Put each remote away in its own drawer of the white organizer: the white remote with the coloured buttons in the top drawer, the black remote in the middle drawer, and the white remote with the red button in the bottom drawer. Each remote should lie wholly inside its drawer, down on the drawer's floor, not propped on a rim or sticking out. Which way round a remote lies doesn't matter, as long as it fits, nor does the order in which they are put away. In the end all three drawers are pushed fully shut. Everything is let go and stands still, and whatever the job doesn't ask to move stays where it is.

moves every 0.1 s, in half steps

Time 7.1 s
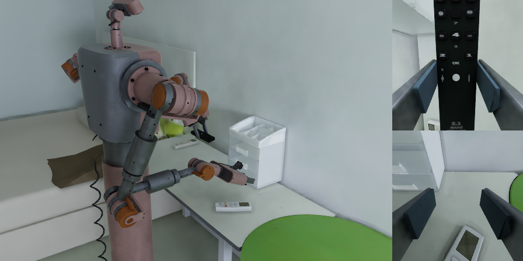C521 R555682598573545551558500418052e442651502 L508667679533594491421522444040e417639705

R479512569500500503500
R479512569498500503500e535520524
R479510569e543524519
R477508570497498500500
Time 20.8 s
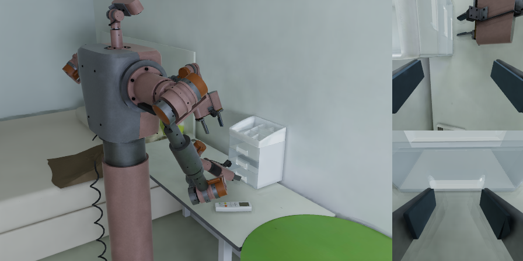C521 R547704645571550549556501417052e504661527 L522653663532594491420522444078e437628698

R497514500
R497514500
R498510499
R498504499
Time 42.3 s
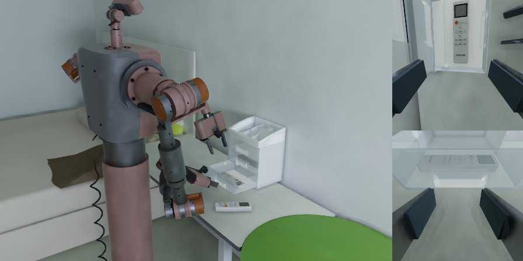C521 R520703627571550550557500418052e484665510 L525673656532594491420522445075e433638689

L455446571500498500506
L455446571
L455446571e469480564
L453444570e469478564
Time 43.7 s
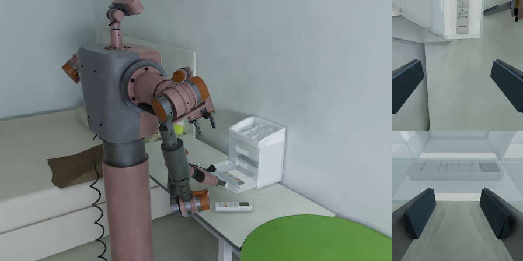C521 R530704634571550549557500418052e490664516 L513659675532594491420522444078e426634703

R557498540
R546498532
R546498532
R554498538
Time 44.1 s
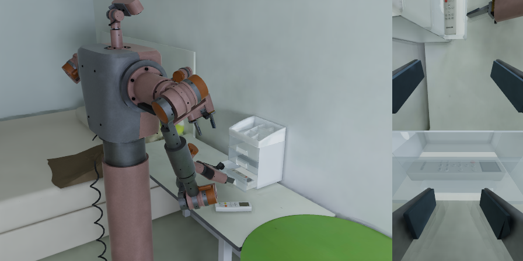C521 R541704641571550549557500418052e496662522 L513659675532594491420522444078e426634703

R544498531
R543498529
R551498535e544484535
R541496528e541486528
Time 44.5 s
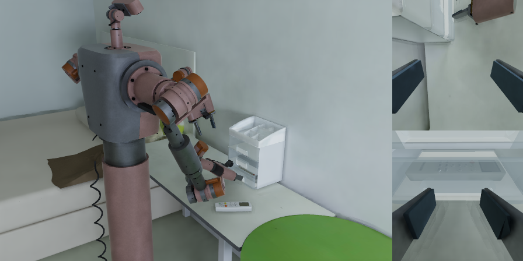C521 R551704647571550549556500417052e502660528 L513659675532594491420522444078e426634703

R526496519
R511498508
R503500502
R491460496
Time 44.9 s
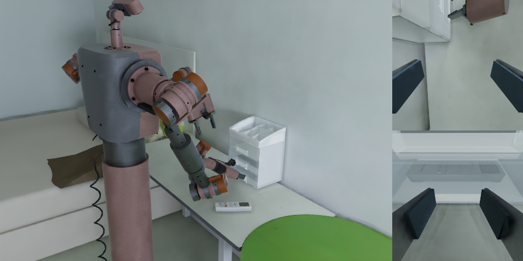C521 R552703648571550549557499418051e505659530 L513659675532594491420522444078e426634703

R484420488
R480404487
R480406487e512498497
R480406487e516496505
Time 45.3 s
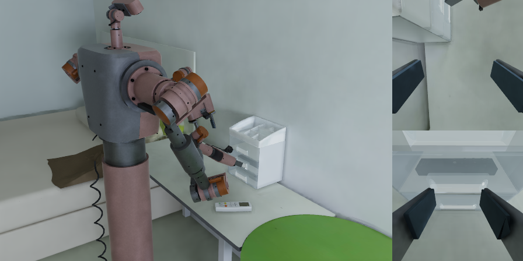C521 R548684646571550549557500418051e505660529 L513659675532594491420522444078e426634703

R480402490
R489442494
R497484500
R497500500
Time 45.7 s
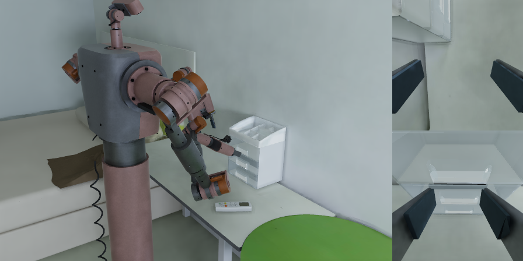C521 R546673645571549550557500418051e507659530 L513659675532594491420522444078e426634703

hold
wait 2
R519506512
R536512525
R539508524
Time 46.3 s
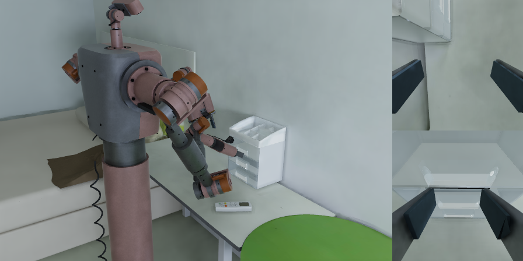C521 R550675648571550549557500418051e509658532 L513659675532594491420522444078e426634703

R531500518
R516500509500500500522e526490509
R505500504500500500522e521494506
R502500501500500500506
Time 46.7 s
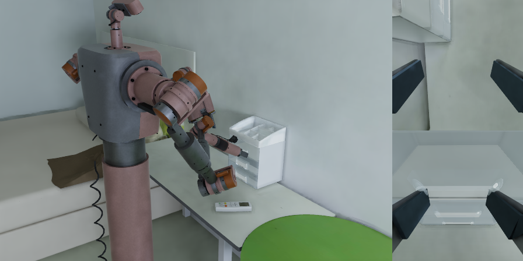C521 R554675649571550549556501417066e512657533 L513659675532594491420522444078e426634703

R500500500500500500506
R500498500500500500506
R489498492500500500506
R478500486500500500506
R460500473500500500506
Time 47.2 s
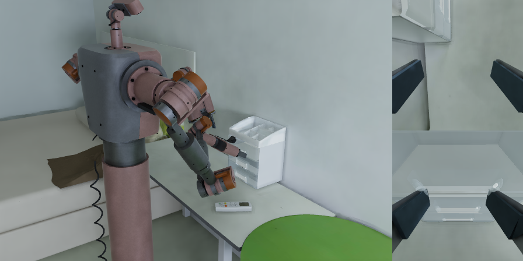C521 R551675647571550549556501417066e511657532 L513659675532594491420522444078e426634703

R446500462500500500506
R456502472500500500506e493508480
R458502473500500500506e492508481
R449498465500500500506
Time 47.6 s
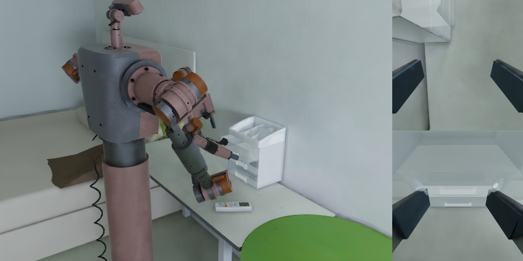C521 R541675641571550549556501417066e507660528 L513659675532594491420522444078e426634703

R459500472500500500506
R456500472500500500506
R449502465500500500506
R464502475500498500506
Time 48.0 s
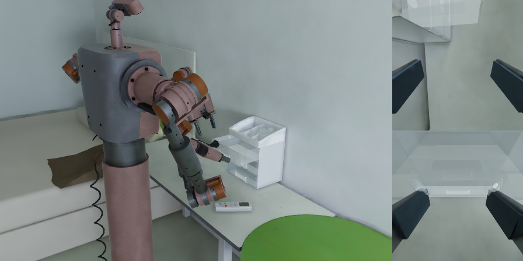C521 R532675634572550549556501417066e502662523 L513659675532594491420522444078e426634703

R476500485500498500506
R476500485500500500506e468508483
R484500491500500500484e471506488
R494502495499500502484
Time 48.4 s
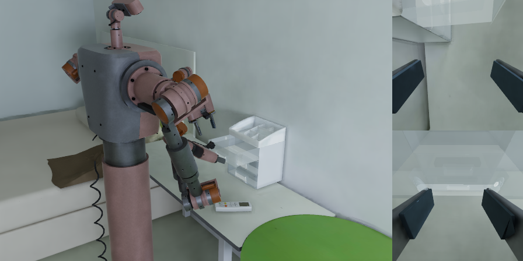C521 R528675632571550549557500418054e498663520 L513659675532594491420522444078e426634703

R498500499499500502495
hold
hold
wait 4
R474480481
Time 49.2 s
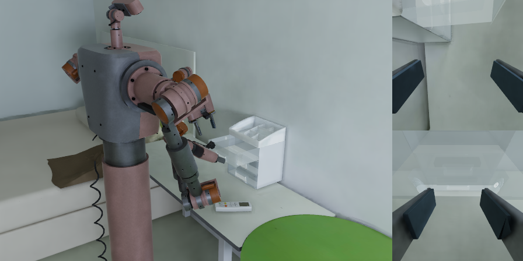C521 R527675631571550549556500417052e498663520 L513659675532594491420522444078e426634703

R448458463
R462470477
R486492495e482502494
Re488502496
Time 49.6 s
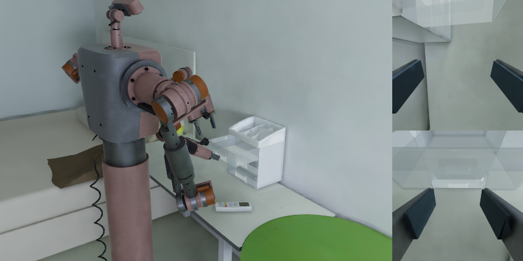C521 R521670627571550549557500418052e494663519 L513659675532594491420522444078e426634703

hold
hold
hold
R510508490498504503500e498500499
R535532466492516517500e497500498
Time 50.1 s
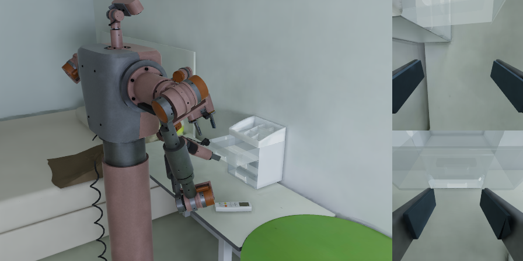C521 R523671626571553547555501416052e493663519 L513659675532594491420522444078e426634703

R562560434484528531500e496500495
R572580404479538544500e496500492
R566586385479544554500e496500492
R549582377480542557500e496500492
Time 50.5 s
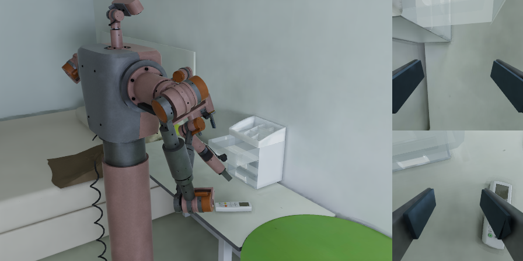C521 R536687606557580519530502405052e492663518 L513659675532594491420522444078e426634703

R528570382484538558500e499500492
R511552398488534553500e500500493
R503534422492526541500e501500496
R499518454496516525500e499500494
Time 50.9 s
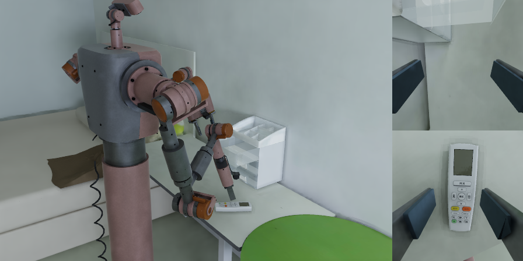C521 R538697587529596503508500400052e492663516 L513659675532594491420522444078e426634703

R499508482500506510500e498500496
R501502496
hold
hold
hold
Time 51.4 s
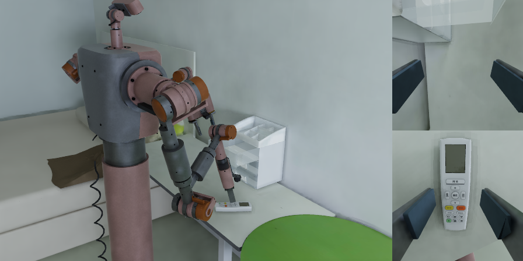C521 R538698585526597502507500400052e492664516 L513659675532594491420522444078e426634703

R506512502500502500517
R512524507500502500517
R511528506
R510528503e528502486
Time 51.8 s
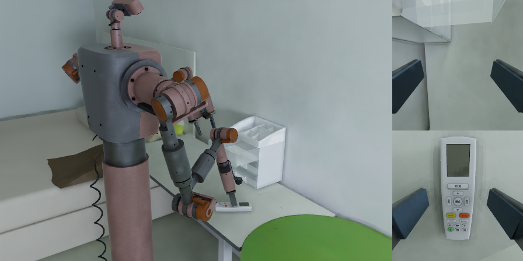C521 R540702586526597502506500400069e493664515 L513659675532594491420522444078e426634703

R506526502e530502483
R506524499
R500526500
R500526500
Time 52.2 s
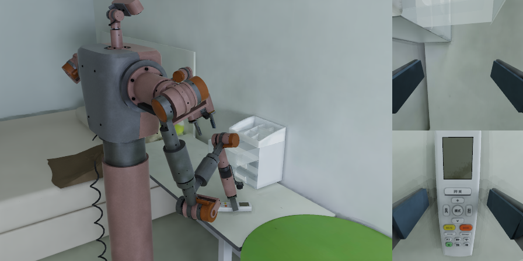C521 R541708586526596502506500400069e496664512 L513659675532594491420522444078e426634703

R500518500e516500489
R500510500e522500491
R503504500498500499460
R500502500500502500460
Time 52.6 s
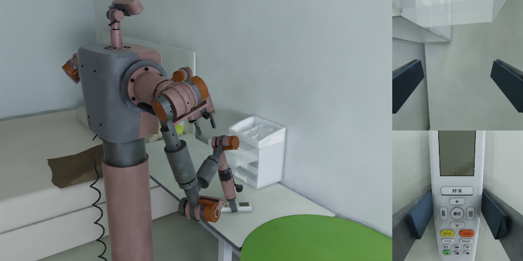C521 R540710586526597502506500400048e498664511 L513659675532594491420522444078e426634703

R500500500500502500460
R500500500500500500460
R502498501500500500460
R500500500500500500460
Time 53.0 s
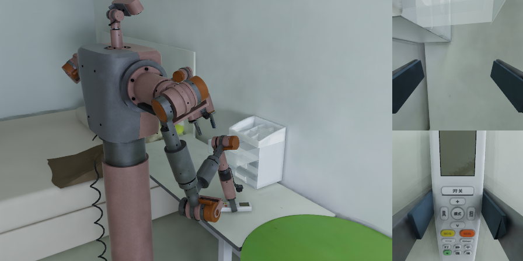C521 R540710586526597501505500400047e498664511 L513659675532594491420522444078e426634703

R503466502
R506432502500496500490
R525410514500482497490
R543400519501468496490
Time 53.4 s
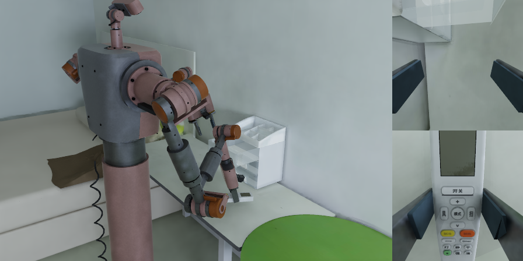C521 R543697587526597503516498401047e504662516 L513659675532594491420522444078e426634703

R550396523501464496490e592476531
R553398522499466494490e595470533
R555398523499464494490
R555396523500464493490
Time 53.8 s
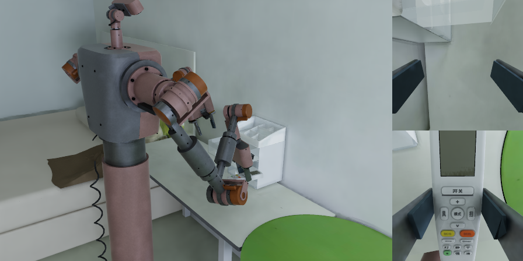C521 R553676592527596509543496410047e522656523 L513659675532594491420522444078e426634703

R553396522500466493490
R550398523499466494490
R550396523499466494490
R552396521499464494490
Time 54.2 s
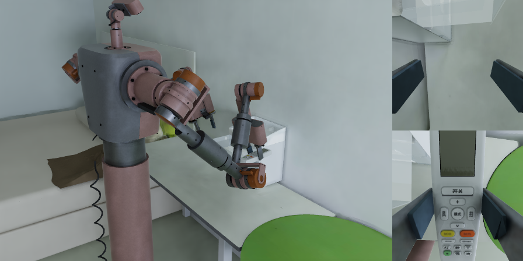C521 R563654597528595516566493425047e537647531 L513659675532594491420522444078e426634703

R532438514500480497490
R512482504
hold
hold
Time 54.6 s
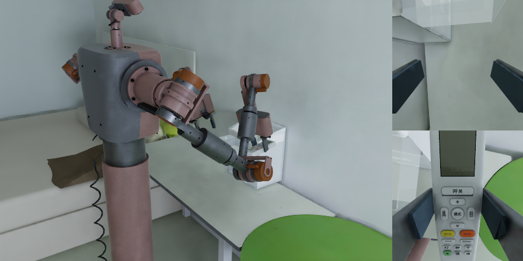C521 R566649598528594518569493428047e543642533 L513659675532594491420522444078e426634703

hold
R490494517500484497490
R478488533498468496490
R475486541498464496490
R473486542498464496490
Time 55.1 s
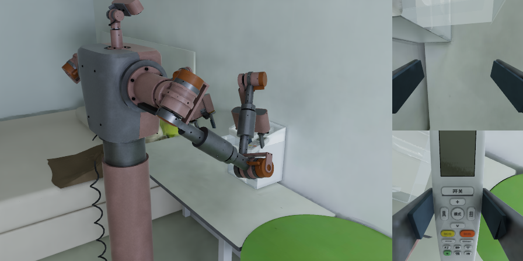C521 R562647604526594522583490445047e544640535 L513659675532594491420522444078e426634703

R473488540498464496490
R473490540499464494490
R475492541499464494490
R475494541498464496490
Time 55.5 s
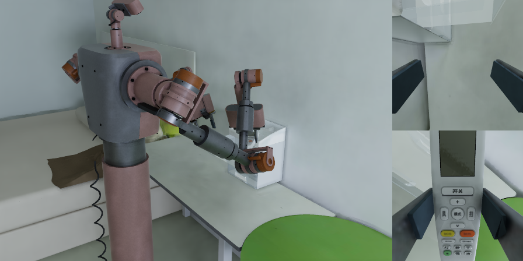C521 R557645612522594527594486470047e545638539 L513659675532594491420522444078e426634703

R473496540498464496490
R473500540498464496490
R472502541498464496490
R472504541498464496490
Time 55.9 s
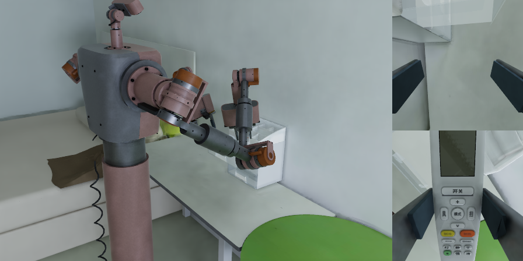C521 R551646621517594531599483497047e545635542 L513659675532594491420522444078e426634703

R472508541498464496490
R473510540498464496490e490496517
R473512540498464496490e488498516
R472516541500464497490
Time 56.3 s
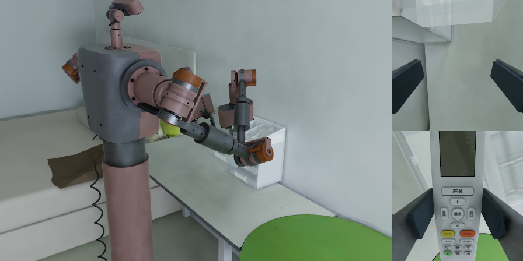C521 R545648630511593534595480525047e544634545 L513659675532594491420522444078e426634703

R475518536498468496490
R480514530497474498490
R482510524498478499490
R490506513500488500490
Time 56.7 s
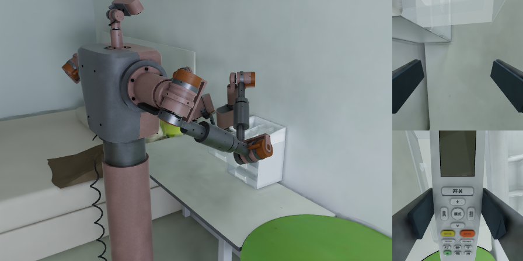C521 R541651635506594534588479542047e544633547 L513659675532594491420522444078e426634703

R492506511500490497490
R492506514500488497490
R490506513500490500490
R492504511500490500490
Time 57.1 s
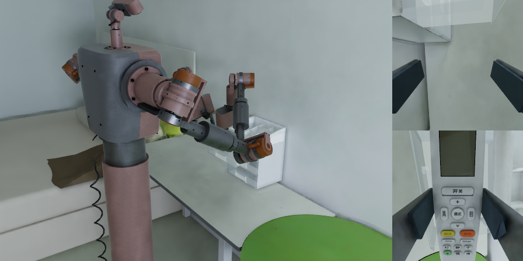C521 R539652638504594534584478549047e544632548 L513659675532594491420522444078e426634703

R492504511498490499490
R493504512498490499490e488502509
R494504511501490498490e487504508
R495502506
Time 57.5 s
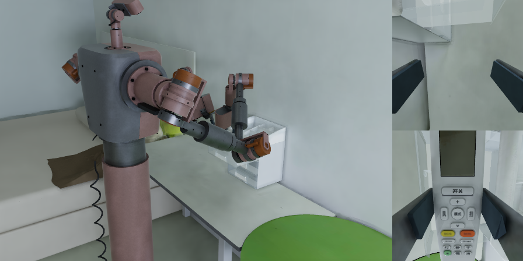C521 R538653640503594534580477555047e542632549 L513659675532594491420522444078e426634703

hold
hold
hold
R505530504
R511558508
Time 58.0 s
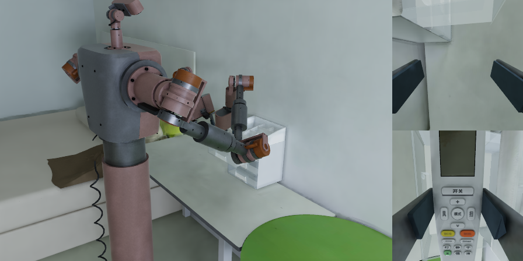C521 R538656641502593536580477555047e541634548 L513659675532594491420522444078e426634703

R509544504
R508548503
R512562507
R508546503
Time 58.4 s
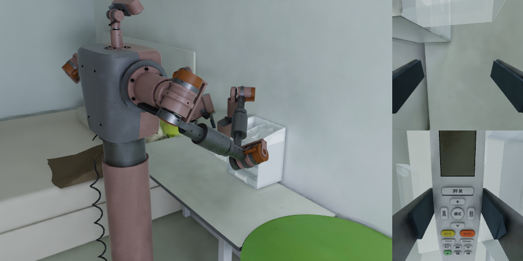C521 R540667642503594535580477555047e540638545 L513659675532594491420522444078e426634703

R504528501
R505524504
R503516502500500500514
R501506498497500500510
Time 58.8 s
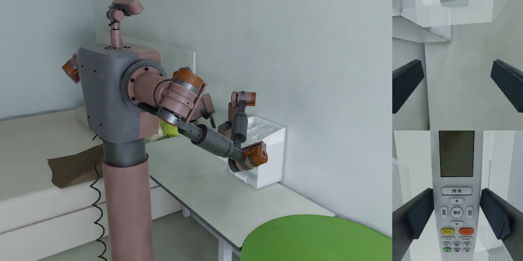C521 R541671643502594535581478555055e539639544 L513659675532594491420522444078e426634703

hold
hold
hold
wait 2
R494464495
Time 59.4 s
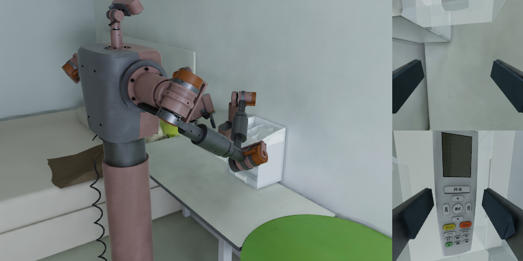C521 R541671642503594534581478555057e540638545 L513659675532594491420522444078e426634703

R487428490
R483414492
R483412492
R491448496
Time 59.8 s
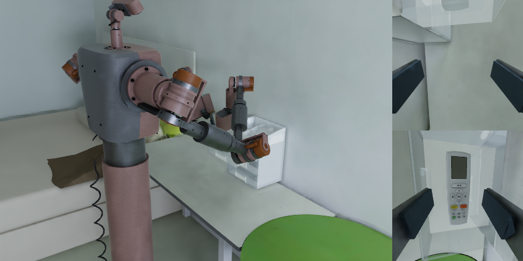C521 R538655640503594534580478555057e542633549 L513659675532594491420522444078e426634703

R497484500
hold
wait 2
R490500493510514500495
R480502487519528502495
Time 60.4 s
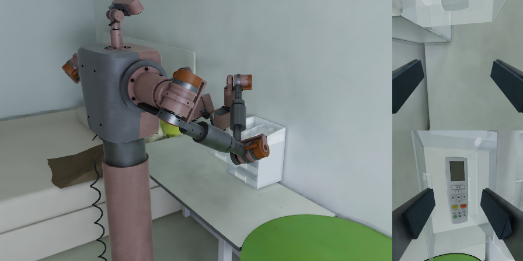C521 R536653639505592538584476548053e540635547 L513659675532594491420522444078e426634703

R475504484520528503500
R476502482519528502500
R476502482519530502500
R475502484520530500500
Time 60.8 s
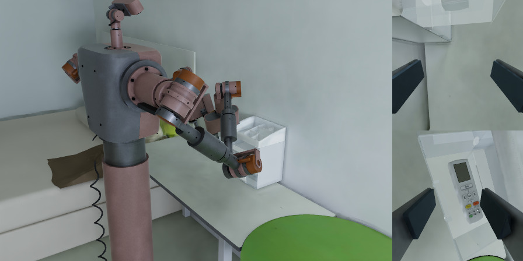C521 R532654636514586549593472523052e533645540 L513659675532594491420522444078e426634703

R473502482520528500500e478534463
R474502481519530502500e479530464
R476504482520528500500
R475504484520528500500
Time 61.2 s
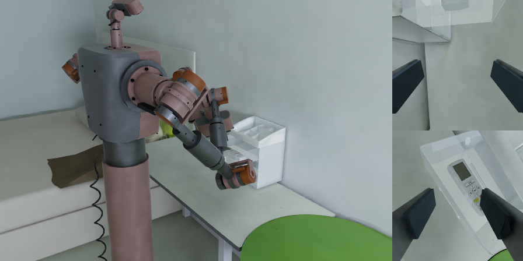C521 R527654632526578557596472496052e527651533 L513659675532594491420522444078e426634703

R476506482519530502500
R478506483519530502500
R478510486519528502500e468522473
R481512488519528502500e470518473
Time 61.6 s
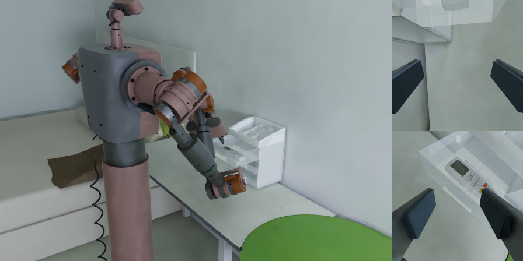C521 R523655629538570560592476470052e518657527 L513659675532594491420522444078e426634703

R484516491518528499500
R486518492518528499500
R489524494519528502500
R492528497519530502500
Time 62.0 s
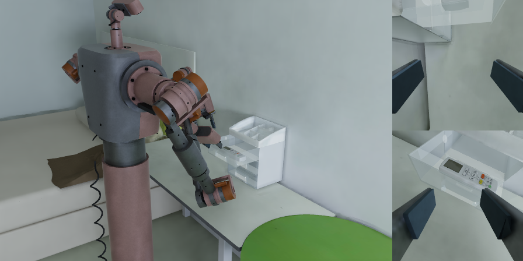C521 R522659628552561560582483446052e509661522 L513659675532594491420522444078e426634703

R497532498517530500500
R497534500517528500500e466510485
R497534500519528502500e466508489
R500534500517528500500
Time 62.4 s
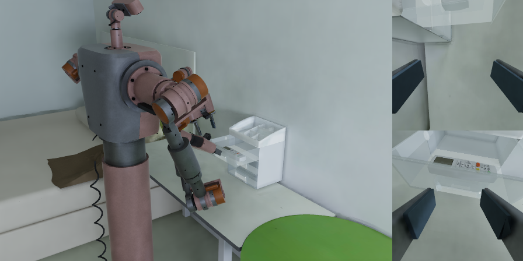C521 R522666627564554554567494426052e501663519 L513659675532594491420522444078e426634703

R511530508514526501500
R524526518514524501500
R530514523507514500500
R532506524
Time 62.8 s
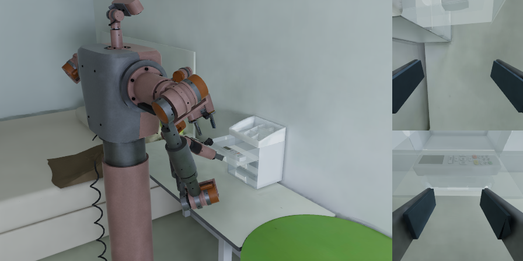C521 R526671631571551549557500418052e497663521 L513659675532594491420522444078e426634703

R546500532
R556496539
R550498533
R550498533
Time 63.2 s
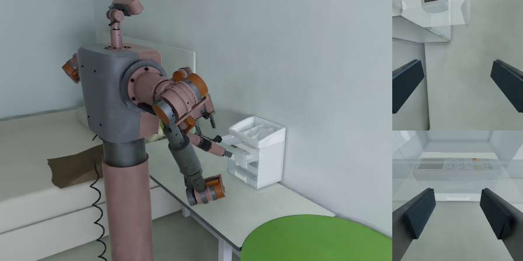C521 R537670638571550549557500418052e503661526 L513659675532594491420522444078e426634703

R556498539
R550498533e548482526
R550498533e552480527
R558496539
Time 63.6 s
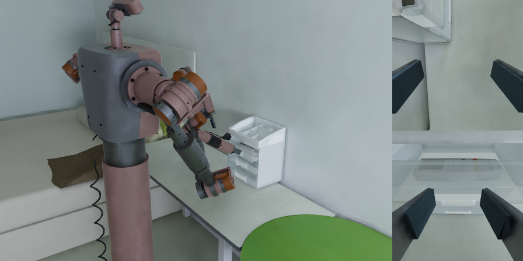C521 R547670646571551549557500418052e511657532 L513659675532594491420522444078e426634703

R541498525
R522498514
R518500513e529488512
R511498508e525490506
